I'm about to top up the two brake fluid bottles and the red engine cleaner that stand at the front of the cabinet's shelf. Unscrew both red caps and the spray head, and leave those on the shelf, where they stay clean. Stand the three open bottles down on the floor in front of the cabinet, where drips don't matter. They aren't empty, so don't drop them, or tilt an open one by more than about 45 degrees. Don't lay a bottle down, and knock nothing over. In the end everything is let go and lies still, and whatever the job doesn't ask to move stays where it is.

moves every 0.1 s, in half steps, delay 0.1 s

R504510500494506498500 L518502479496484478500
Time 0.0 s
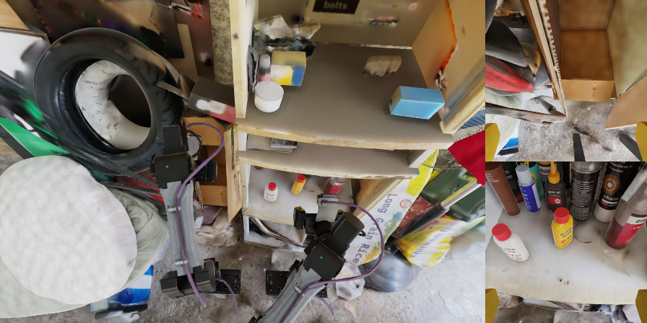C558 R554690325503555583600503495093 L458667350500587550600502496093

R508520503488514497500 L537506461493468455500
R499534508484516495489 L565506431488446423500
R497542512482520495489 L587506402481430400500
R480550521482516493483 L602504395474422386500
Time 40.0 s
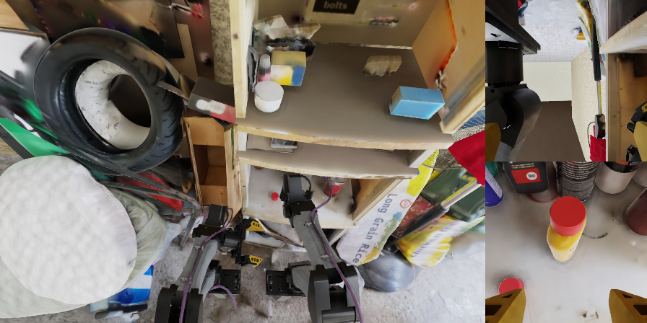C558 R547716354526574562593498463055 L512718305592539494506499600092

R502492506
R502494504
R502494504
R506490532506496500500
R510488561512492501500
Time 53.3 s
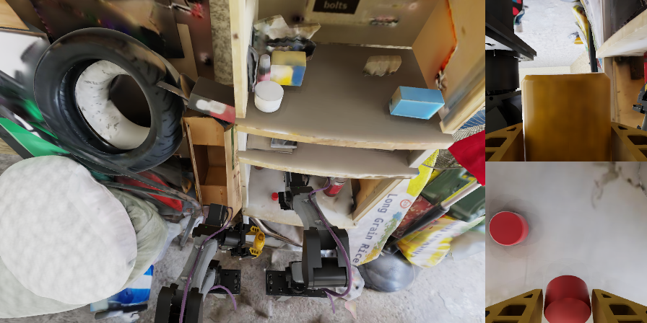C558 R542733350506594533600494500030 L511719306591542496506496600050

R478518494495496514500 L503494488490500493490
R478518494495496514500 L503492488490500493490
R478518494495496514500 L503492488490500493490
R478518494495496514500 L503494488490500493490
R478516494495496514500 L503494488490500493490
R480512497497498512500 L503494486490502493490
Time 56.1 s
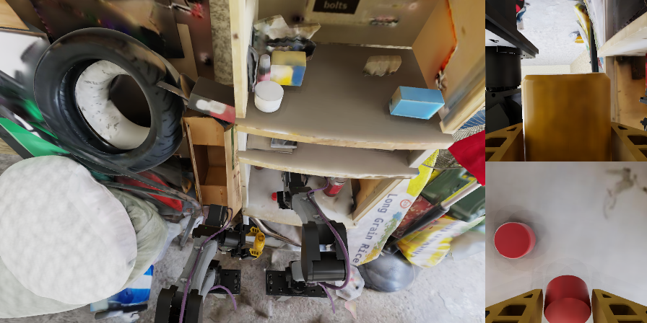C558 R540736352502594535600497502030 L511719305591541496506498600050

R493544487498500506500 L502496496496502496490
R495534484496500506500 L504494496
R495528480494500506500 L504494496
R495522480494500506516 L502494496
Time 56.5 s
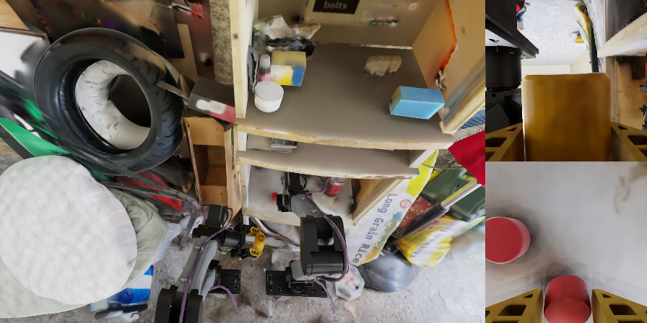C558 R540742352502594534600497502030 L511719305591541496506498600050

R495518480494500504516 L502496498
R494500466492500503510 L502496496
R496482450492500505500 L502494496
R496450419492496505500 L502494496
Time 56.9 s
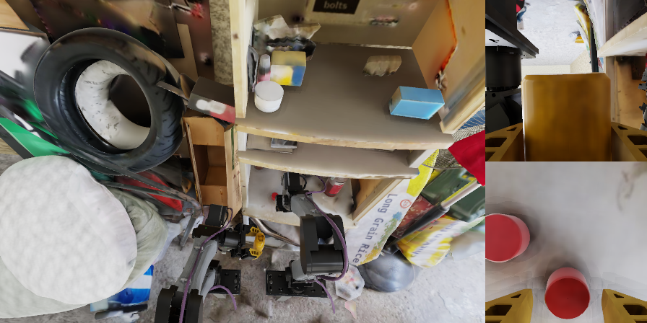C558 R540742351502594533600498502044 L511719305591541495506498600050

R496424395492494505500 L502496496
R497420353487488507500 L504494496
R497434319479484509500 L504494496
R491444299475480508500 L502496496
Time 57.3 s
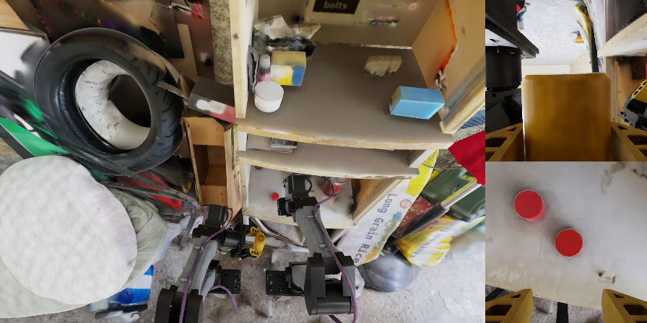C558 R540726340499592539600498506044 L511719305591541495506499600050

R487450293473478510500 L502496498
R482450304473482506505 L502496498
R479440322476486502505 L502494496
R478428382494498500505 L502494496
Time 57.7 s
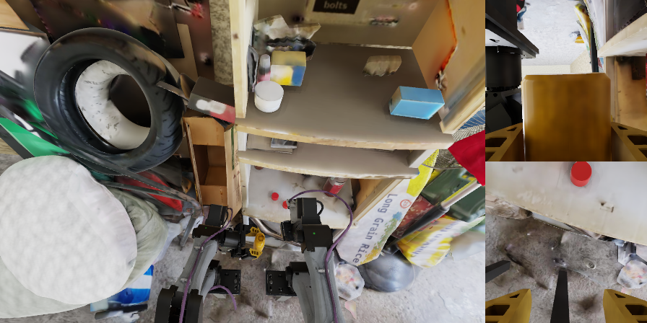C558 R539713315495592539599499515047 L511719305591541495506499600050

R485432431506512496500 L504494496
R491446461510520497500 L504494496
R496452478512522499500 L502496496
R497460484512522503500 L502496498
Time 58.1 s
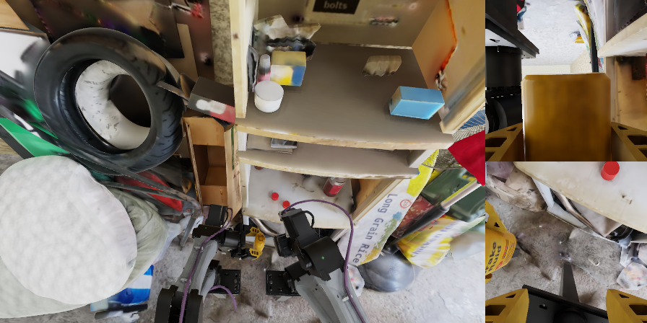C558 R531702304489590542596499527050 L511719305591541495506499600050

R495466486510520505500 L502496498
R481474485508510505505 L504496496
R469476486506504506505 L504494496
R426482497509482513500 L502494498
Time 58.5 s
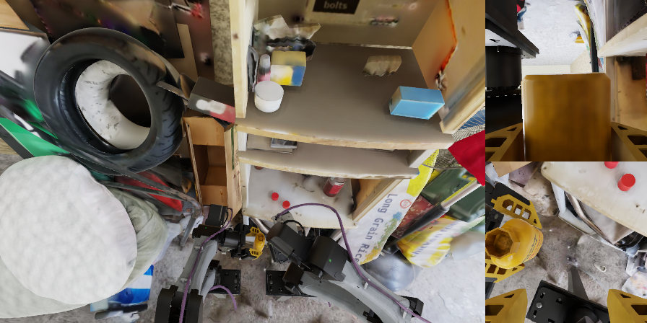C558 R524696300481588543593502536053 L511719305591541495506499600050

R385484508513464519500 L502496498
R394500524513460515500 L502496498
R409516534513460509500 L504494496
R461540533504482498500 L504494496
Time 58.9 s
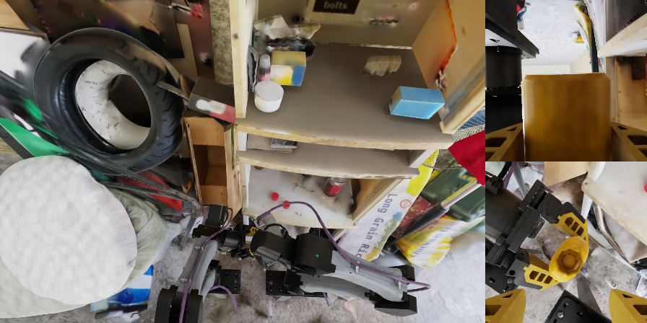C558 R511695301470586542586505551054 L511719305591541495506499600050

R500552530497504490500 L502494498
R509540519495508492500 L502496498496500496490
R505528508496504496500 L502496498
R498516502 L504494496
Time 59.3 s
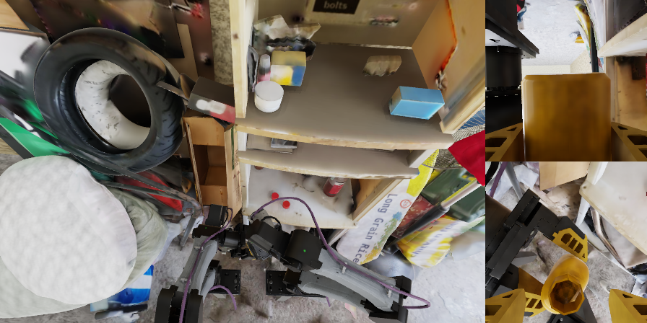C558 R510700305474587542586501551054 L511719305591541495506499600050

R498514500 L502496496496502496490
R500512500 L502496498
R500514500 L502496498
R500512500 L504494496
R500514500 L504494496
R500514500 L502494498
R500514500 L502494498
R502514500 L502494498
R502514500 L504494496
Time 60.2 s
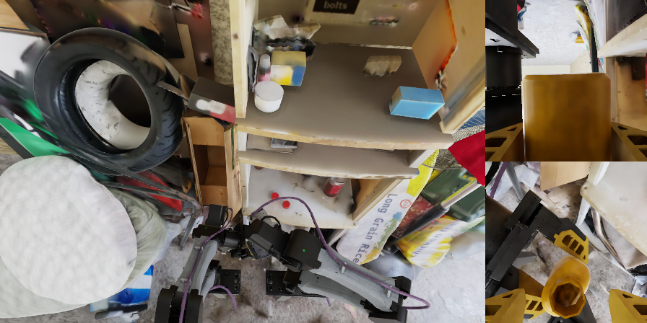C558 R509701305473587542586501552054 L511719305591541495506499600050

R502510500 L504494498
R500506500 L502494498
R500506500 L502494498
L502494498
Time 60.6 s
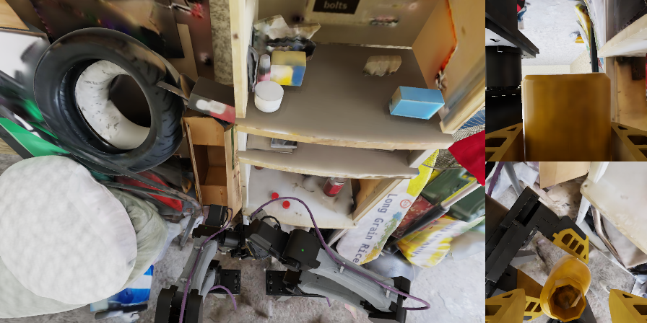C558 R510701305474587542586501552054 L511719305591541495506499600050

L504494496
L504494496
L502494498
L502496498
L502494498
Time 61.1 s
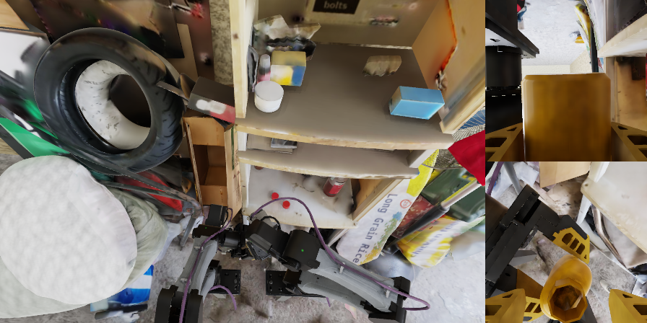C558 R510702305473587541586502552055 L511719305591541495506499600050

L504494496
L504494498
L502494498
L502494498
R500500500500502500460 L502494498
R500500500500502500460 L504494496
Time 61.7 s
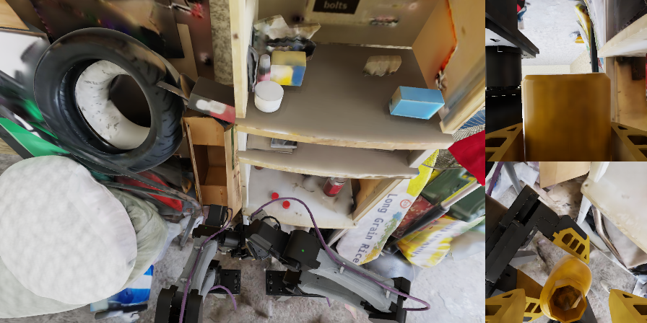C558 R510702305473587541586502552037 L511719305591541495506499600050

R500500500500500500464 L504494498
R502500500500502500476 L502494498
R502500500500500500476 L502494498
R502500500500500500476 L502494498
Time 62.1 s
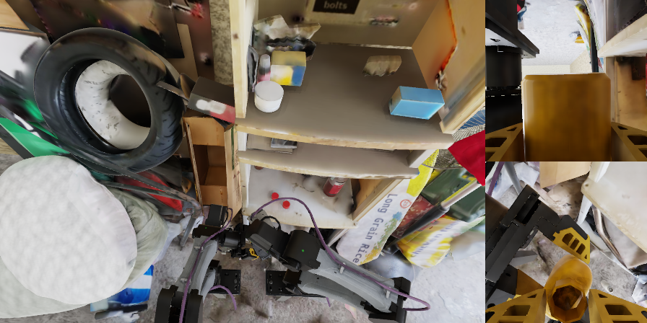C558 R510702305473587541586502552025 L511719305591541495506499600050

L504494496498502494520
L504494498500502494520
L504494498500502494518
hold
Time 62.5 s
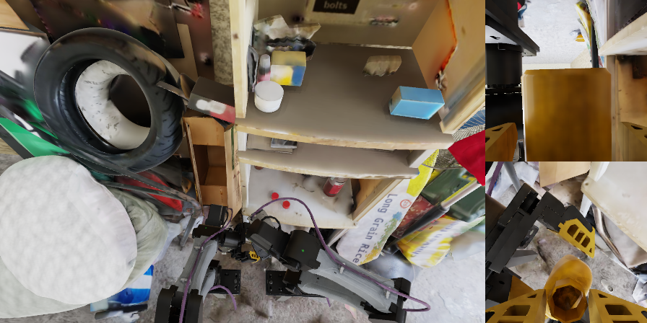C558 R510702305473587541586502551026 L512719305591540495506499600068

hold
hold
R522500496498496496490 L500500500500500500524
R543504491495492490490 L500502500500500500524
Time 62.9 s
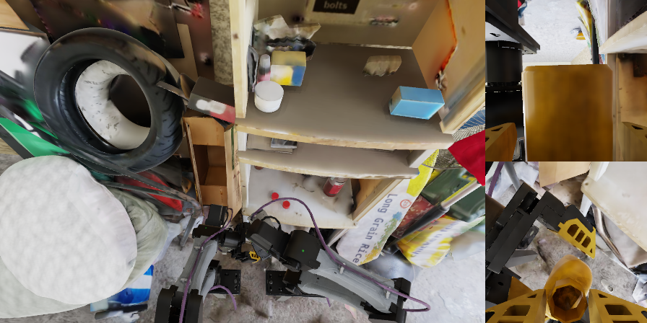C558 R510702305473587541586502551026 L512718305592539495506499600074

R559504492495488490490 L500502500500500500513
R563504489493484489490
R555504490496484494490
R543504491496480496490
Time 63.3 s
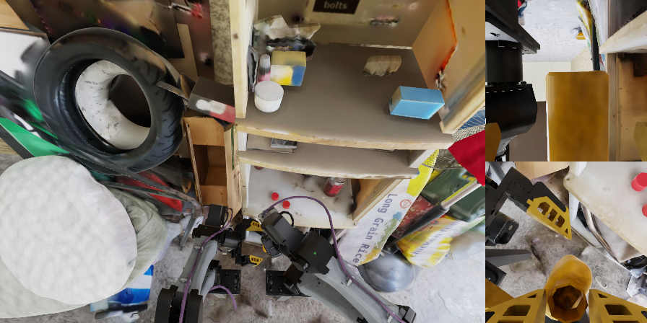C558 R519702307476587542588501548026 L512718305592539495506499600091

R535504492498480498490
R530504496500480500490
R526504496502478502490
R526504498504478502490
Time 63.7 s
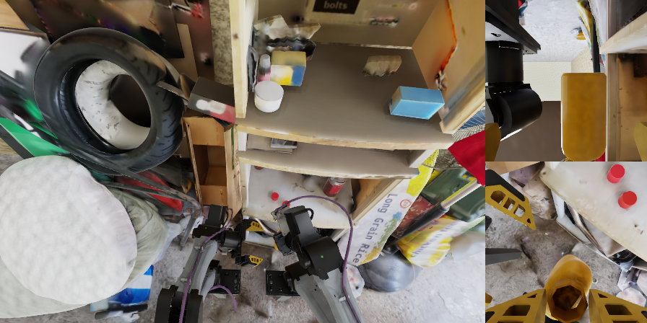C558 R529701308480587544590499544026 L512718304592539494506500600091

R528506500506480502490
R528506502506480502490
R542508507506484500490
R553508514506488498490
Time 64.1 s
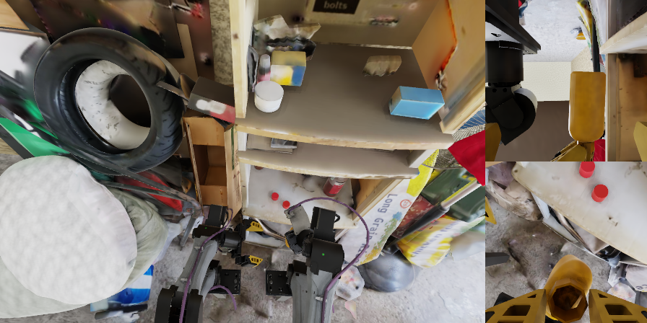C558 R539702310485586548593495538026 L512718304592539494506500600091

R589514522506498496490
R618518529509504493490
R651534519511516491490
R672544512513522485490
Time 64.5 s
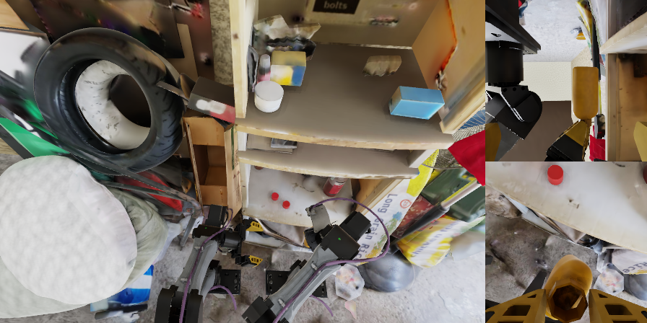C558 R557705311495588547597493524026 L512718304592539494506500600091

R665564490511522483490
R656574477511520483490
R641592464509518483490
R633602458509516481490
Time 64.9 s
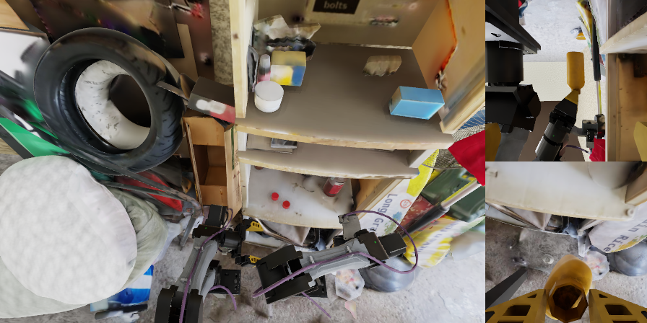C558 R583718306507589546600491503026 L512718304592539494506500600091

R619614465510514479490
R612622474510514477490
R589628488512510477490
R572628497512508479490
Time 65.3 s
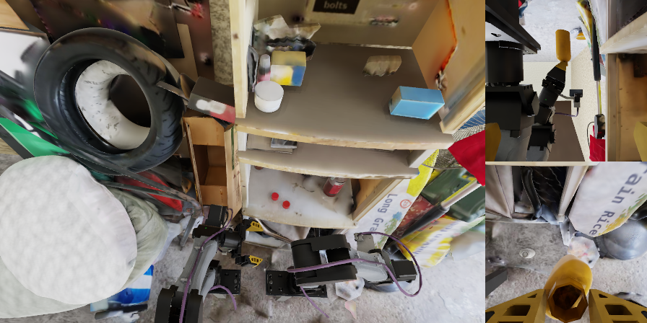C558 R599740297515589543599488491026 L512718304592539494506500600091

R552626508511504481490
R543622515511502481490
R535622517511500483490
R529624518511500485490
